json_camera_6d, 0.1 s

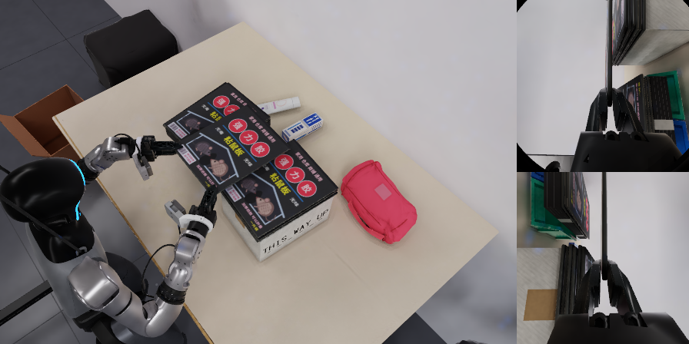R -111 44 1105, 27 -80 54, 3 -55 -83, 7. L -209 -63 1173, 100 -2 3, -2 55 84, 7. Camera 1151, 0 -55 -84
{"right": {"position": [-0.111, 0.044, 1.105], "rotation": [-0.962, -0.239, 0.130, 0.025, -0.554, -0.832], "gripper": 0.007}, "left": {"position": [-0.209, -0.063, 1.173], "rotation": [0.032, 0.837, -0.546, -0.016, 0.546, 0.837], "gripper": 0.007}}

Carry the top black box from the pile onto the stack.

{"right": {"position": [-0.128, 0.018, 1.121], "rotation": [-0.968, -0.212, 0.133, 0.007, -0.554, -0.833], "gripper": 0.000}, "left": {"position": [-0.228, -0.086, 1.188], "rotation": [0.052, 0.832, -0.553, -0.013, 0.554, 0.832], "gripper": 0.000}}
